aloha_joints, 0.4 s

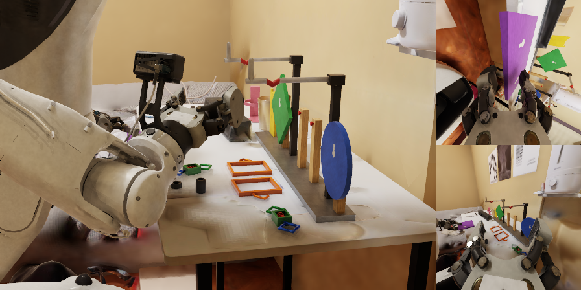R joints 55 30 -86 -96 -70 -38 -70, 290 -294 276, 54 76 37, 81 -58 1, 100. L joints -35 57 102 -96 -28 -35 17, 113 366 5, 86 9 -50, 50 5 86, 45. Camera 215 -1115 445, 10 95 -29, 99 -10 0
[-0.607, 0.993, 1.783, -1.680, -0.481, -0.618, 0.295, 0.38, 0.959, 0.528, -1.495, -1.675, -1.219, -0.658, -1.222, 0.83]

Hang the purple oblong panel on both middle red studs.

[-0.618, 0.997, 1.781, -1.684, -0.475, -0.607, 0.303, 0.33, 0.959, 0.528, -1.495, -1.675, -1.219, -0.658, -1.222, 0.83]
